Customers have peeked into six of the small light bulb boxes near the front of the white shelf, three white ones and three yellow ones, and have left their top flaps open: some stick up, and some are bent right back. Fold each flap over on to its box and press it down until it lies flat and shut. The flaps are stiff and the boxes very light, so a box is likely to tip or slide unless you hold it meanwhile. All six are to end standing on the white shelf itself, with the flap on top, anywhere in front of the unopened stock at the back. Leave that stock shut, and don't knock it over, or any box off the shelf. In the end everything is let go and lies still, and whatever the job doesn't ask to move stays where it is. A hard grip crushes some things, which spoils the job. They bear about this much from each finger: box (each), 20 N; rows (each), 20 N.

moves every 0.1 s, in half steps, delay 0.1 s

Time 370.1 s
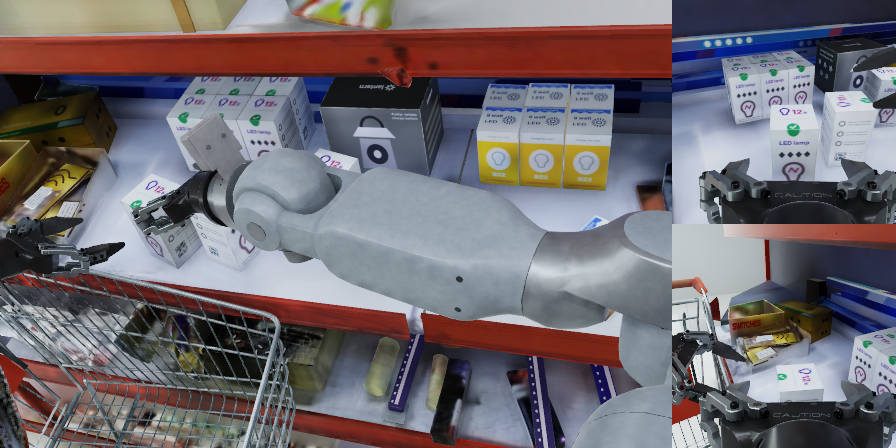C544 R419635413433538564569499573100e548606319 L395648412555547569578500438100e321578284

hold
hold
hold
hold
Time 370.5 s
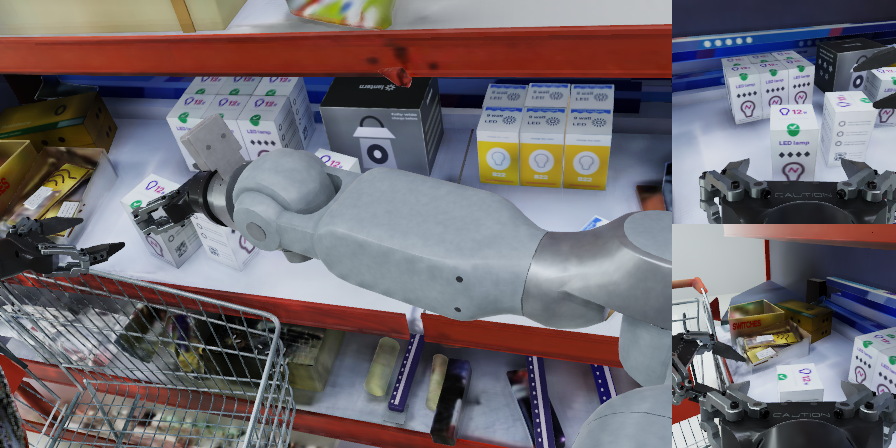C544 R419635413433538564569499573100e548606319 L395648412555547569578500438100e321578284

done
